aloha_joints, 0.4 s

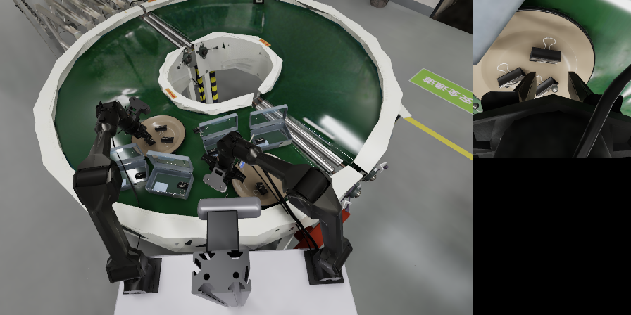R joints 47 116 -96 6 64 -105, 297 32 76, 5 20 -98, -52 -83 -20, 31. L joints 7 121 -108 -5 60 43, 513 349 95, 38 -3 -92, 52 83 19, 38. Camera -128 -18 877, 54 -2 -84, -6 -100 -2
[0.115, 2.112, -1.887, -0.085, 1.054, 0.746, 0.44, 0.820, 2.030, -1.669, 0.108, 1.124, -1.834, 0.37]

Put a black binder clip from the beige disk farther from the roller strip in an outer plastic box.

[0.115, 2.112, -1.887, -0.085, 1.054, 0.746, 0.44, 0.868, 2.011, -1.666, 0.033, 1.126, -1.184, 0.44]
